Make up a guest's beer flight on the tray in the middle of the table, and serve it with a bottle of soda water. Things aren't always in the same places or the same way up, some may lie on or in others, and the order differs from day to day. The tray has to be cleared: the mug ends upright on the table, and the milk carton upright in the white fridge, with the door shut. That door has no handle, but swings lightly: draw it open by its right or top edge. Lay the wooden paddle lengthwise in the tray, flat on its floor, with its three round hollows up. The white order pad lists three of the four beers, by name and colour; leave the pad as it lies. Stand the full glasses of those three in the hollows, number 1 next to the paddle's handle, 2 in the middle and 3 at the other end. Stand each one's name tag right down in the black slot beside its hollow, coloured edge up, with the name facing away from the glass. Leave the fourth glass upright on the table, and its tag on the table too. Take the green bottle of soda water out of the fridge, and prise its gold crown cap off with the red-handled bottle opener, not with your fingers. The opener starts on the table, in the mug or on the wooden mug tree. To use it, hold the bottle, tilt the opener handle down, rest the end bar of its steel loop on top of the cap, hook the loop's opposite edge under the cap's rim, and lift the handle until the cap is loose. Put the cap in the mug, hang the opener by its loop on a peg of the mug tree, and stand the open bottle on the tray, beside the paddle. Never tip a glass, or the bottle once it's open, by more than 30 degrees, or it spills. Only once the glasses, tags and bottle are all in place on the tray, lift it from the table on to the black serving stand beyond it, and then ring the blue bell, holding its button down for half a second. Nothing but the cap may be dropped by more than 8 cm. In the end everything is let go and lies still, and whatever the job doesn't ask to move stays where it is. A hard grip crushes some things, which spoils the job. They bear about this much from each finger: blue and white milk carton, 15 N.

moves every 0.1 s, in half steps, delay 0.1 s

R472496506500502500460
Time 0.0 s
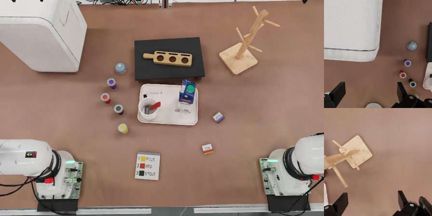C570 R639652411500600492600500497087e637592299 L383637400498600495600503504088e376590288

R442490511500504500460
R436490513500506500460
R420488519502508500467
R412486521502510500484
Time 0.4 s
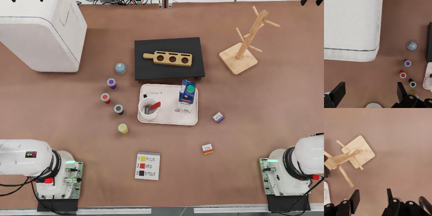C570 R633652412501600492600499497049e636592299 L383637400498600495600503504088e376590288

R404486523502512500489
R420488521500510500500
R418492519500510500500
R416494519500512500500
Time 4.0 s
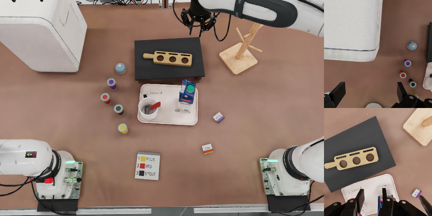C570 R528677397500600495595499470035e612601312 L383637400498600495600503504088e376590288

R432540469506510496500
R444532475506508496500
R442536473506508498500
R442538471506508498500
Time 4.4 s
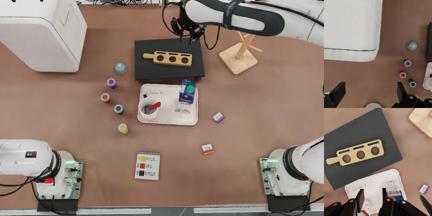C570 R519683391500600495594499467035e609603313 L383637400498600495600503504088e376590288

R438542467506510498500
R448536472506508496500
R446538470506508496500
R444540467506508498500
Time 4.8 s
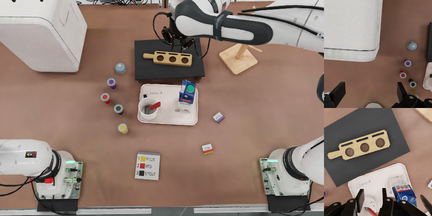C570 R511688386500600496594499465035e606604313 L383637400498600495600503504088e376590288

R440546461506508498500
R450538470506508498500
R450540466506508498500
R448542466506508498500
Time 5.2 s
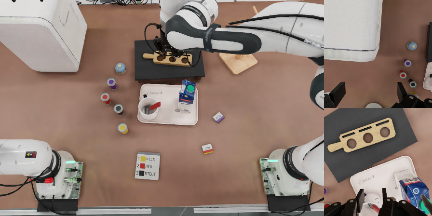C570 R502695379500600496593499462035e601607313 L383637400498600495600503504088e376590288

R442546459506508498500
R452538468506508498500
R450542466506508498500
R448544464506508498500
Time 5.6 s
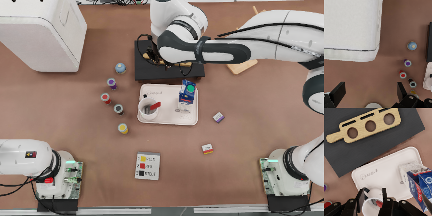C570 R495702372500600496592498460035e598609313 L383637400498600495600503504088e376590288

R444550459506508498500
R452540468506506498500
R450544466506506500500
R448546466506508500500
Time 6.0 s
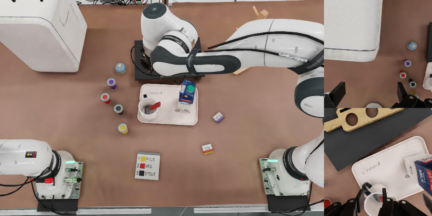C570 R488709365500600497591498458035e593612313 L383637400498600495600503504088e376590288

R444550459506508500500
R458538472506508500500
R456542470506506500500
R456542470506508500500
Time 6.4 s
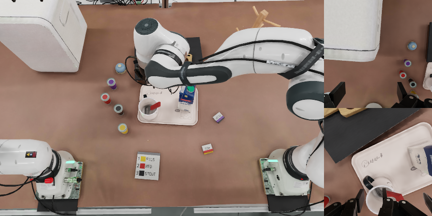C570 R482716359500600497590499456035e590614313 L383637400498600495600503504088e376590288

R458540472506508500500
R458540472506506500500
R460536478506506500500
R464530484506506500500
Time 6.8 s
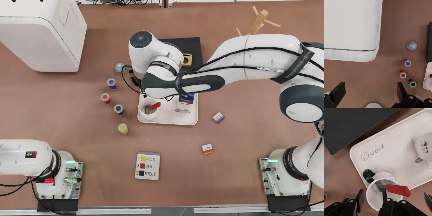C570 R478722353500600497589499454035e587617312 L383637400498600495600503504088e376590288

R470520492508506500500
R474516498508506500500
R476512500508504500500
R478510502506504498500
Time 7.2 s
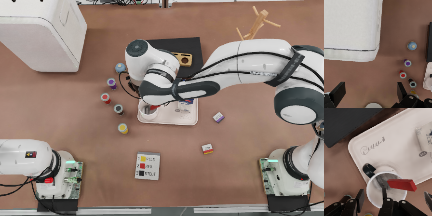C570 R474727349500600497588499453035e584619312 L383637400498600495600503504088e376590288

R480510502506504498500
R480510504506504498500
R482510504506504498500
R482510502508504500500
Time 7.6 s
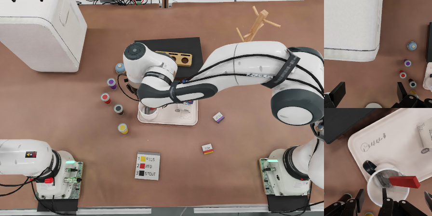C570 R473728347500600497588499453035e583621312 L383637400498600495600503504088e376590288

R486506506508504500500
R488502508508504500500
R490500510506504500500
R492498512506504500500
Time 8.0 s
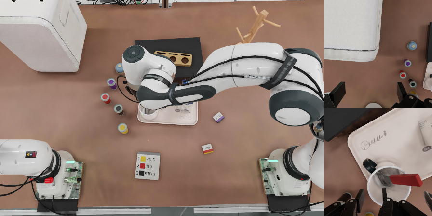C570 R472730346500600497588499453035e582621311 L383637400498600495600503504088e376590288

R492498512506504500500
R492498512506504500500
R492498508506504500500
R492500504
R494502502
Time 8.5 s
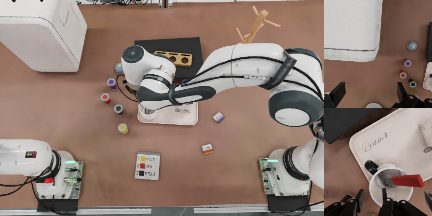C570 R471729348500600500587500451035e581622311 L383637400498600495600503504088e376590288

hold
hold
hold
hold
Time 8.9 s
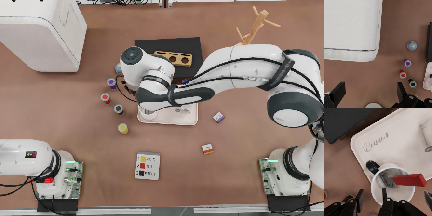C570 R471729348500600500587500451035e581622311 L383637400498600495600503504088e376590288

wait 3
R498516498
R494532498
R494534498
R494540498
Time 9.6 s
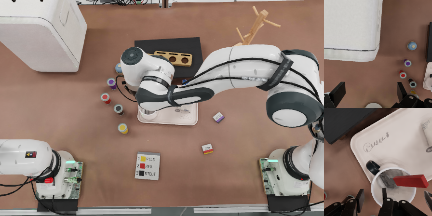C570 R470731348500600500587500451035e580623311 L383637400498600495600503504088e376590288

R494538498
R494532500
R496524500
R496520500
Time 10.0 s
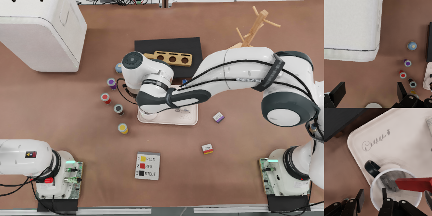C570 R470737348500600500587500451036e579625312 L383637400498600495600503504088e376590288

R498516500
R498518500
R498516502
R498516502
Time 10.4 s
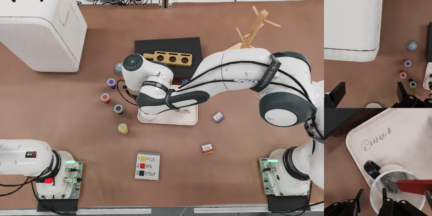C570 R470740348500600500587500451036e578627313 L383637400498600495600503504088e376590288

R498516502
R498510500
R498506500
hold
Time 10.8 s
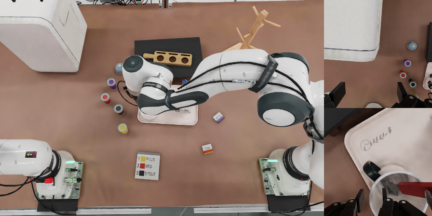C570 R470742348500600500587500451036e578628313 L383637400498600495600503504088e376590288

hold
R498500502500500498464
R500500500500500498464
R500502500500500498465
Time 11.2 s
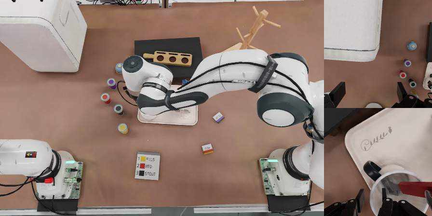C570 R469742348500600500587500451026e577628313 L383637400498600495600503504088e376590288

R502502498500500498482
R504502500500500498491
R504502500500500498491
R504502500500500498491
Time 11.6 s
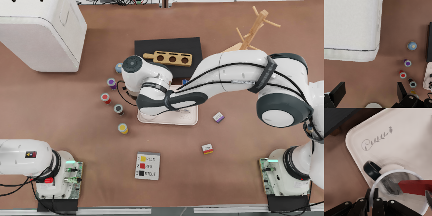C570 R469742348500600500587500451008e577628313 L383637400498600495600503504088e376590288

R504502500
R504502500
R504502500
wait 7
R502476500
R502448500
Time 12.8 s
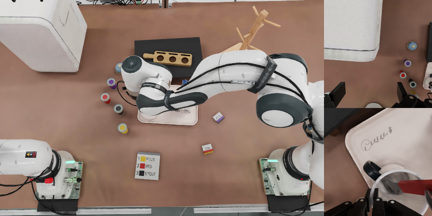C570 R469742348500600500587500451008e577628312 L383637400498600495600503504088e376590288

R500408500
R496368500
R496330496
R496356488
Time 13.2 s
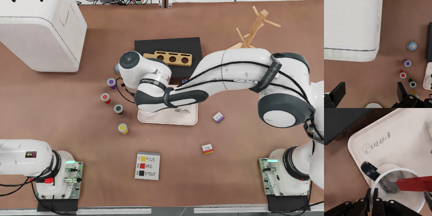C570 R470734350503600501587498451008e578626312 L383637400498600495600503504088e376590288

R496350482496498506492
R496348478494496506492
R496334478492496506492
R494318478492496506492
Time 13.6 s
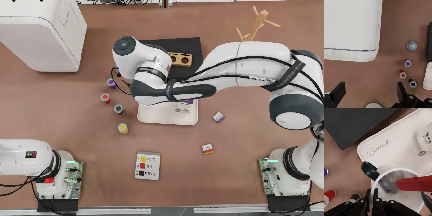C570 R470712351503600504586499450008e582620309 L383637400498600495600503504088e376590288

R492360478492494506492
R490358476492494508492
R492356476492492508492
R496340478490492508492
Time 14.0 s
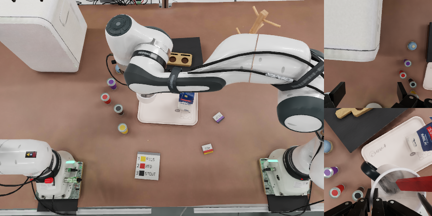C570 R471694351504600504586499448008e583617307 L383637400498600495600503504088e376590288

R524334482490492508492
R552336486490490508492
R576378491492490508492
R592416493492490508492
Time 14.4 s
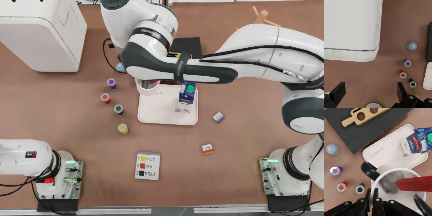C570 R475674351504600503586499448008e586614305 L383637400498600495600503504088e376590288

R602450493492492506492
R586474487492492506492
R586484487494492508492
R586488487496490510492
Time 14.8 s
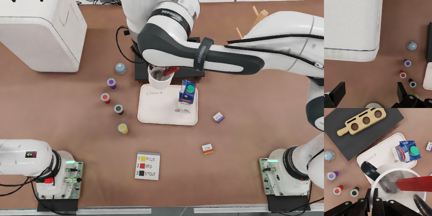C570 R489667354505600502585497448008e597605303 L383637400498600495600503504088e376590288

R594488489496490510492
R582486487496492510492
R586482487496492510492
R588482487498492510492
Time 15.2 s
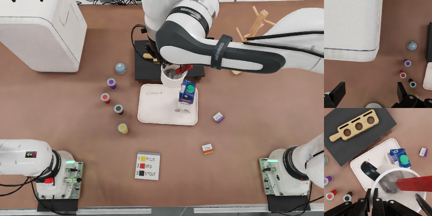C570 R499667356505600501586496449008e604599299 L383637400498600495600503504088e376590288

R594484491498492512492
R578486489498494512492
R582486489498494512492
R584486489498494512492
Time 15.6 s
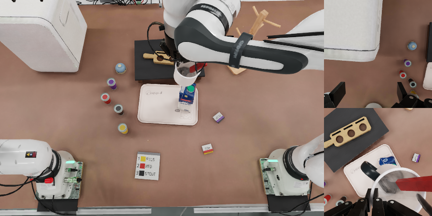C570 R513667358506600501586496449008e614594293 L383637400498600495600503504088e376590288

R590486491498492512492
R574486491498492512492
R578486491500494512492
R580486491500494514492
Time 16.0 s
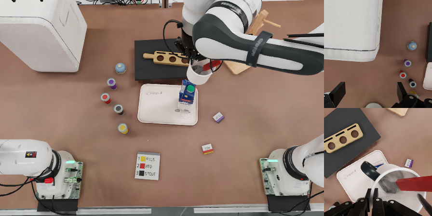C570 R524667359506600500586495449008e620592289 L383637400498600495600503504088e376590288

R586488491500494514492
R572488491500492514492
R574488491500492514492
R576488491500492514492
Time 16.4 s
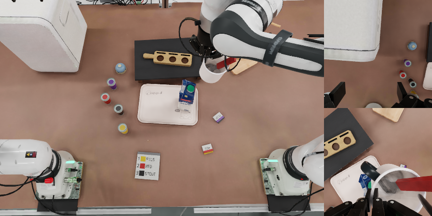C570 R538667361506600500586495449008e627590282 L383637400498600495600503504088e376590288

R584490493500494514492
R568490493500494514492
R570488493502494514492
R572488493502494514492
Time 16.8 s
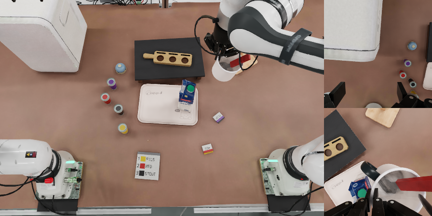C570 R551666363506600499586494449008e633589277 L383637400498600495600503504088e376590288

R582490495502494514492
R566490493502494514492
R570490493502494514492
R572490493502492514492
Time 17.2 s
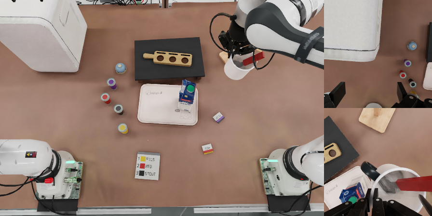C570 R561666364506600499586494449008e637589273 L383637400498600495600503504088e376590288

R580490495504492512492
R566490495504492512492
R572488495504494512492
R576490497504494510492
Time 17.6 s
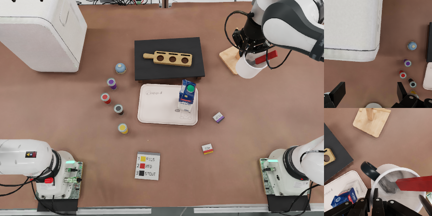C570 R573666366505600498586495449008e641590269 L383637400498600495600503504088e376590288

R586490499504492510492
R572490497506492508492
R578492497506492506492
R582494495506492506492
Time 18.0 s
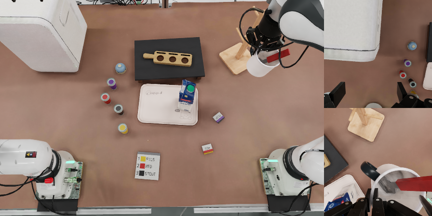C570 R586666368503600497586496449008e645590264 L383637400498600495600503504088e376590288

R592496497506492506492
R576494495506492506492
R570512495506492506492
R564528493506492504492
